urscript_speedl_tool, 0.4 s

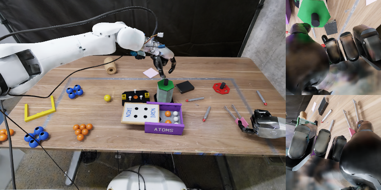R 467 578 383, -12 50 86, 97 -11 21, 46, tips -26 -133 242, -24 -191 243, -3 -138 146, 20 -138 142, 36 -148 131. L 107 445 549, 15 98 -14, 61 2 79, 35, tips -30 145 230, -31 187 230, -6 148 137, 11 154 131, 27 162 117. Camera 631, -1 73 68, 100 1 0

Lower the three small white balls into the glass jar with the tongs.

speedl(in_tool([-0.001, -0.001, 0.000, 0.00, 0.00, 0.00]), a=5) # right
rq_move(123) # right
set_thumb([0.000, 0.000, 0.000]) # right
set_index([0.000, 0.000, 0.000]) # right
set_middle([0.000, 0.000, 0.000]) # right
set_ring([0.000, 0.000, 0.000]) # right
set_little([0.000, 0.000, 0.000]) # right
speedl(in_tool([0.004, 0.001, 0.025, -0.01, 0.05, 0.06]), a=5) # left
rq_move(155) # left
set_thumb([0.000, 0.000, 0.000]) # left
set_index([0.000, 0.000, 0.000]) # left
set_middle([0.000, 0.000, 0.000]) # left
set_ring([0.000, 0.000, 0.000]) # left
set_little([0.000, 0.000, 0.000]) # left
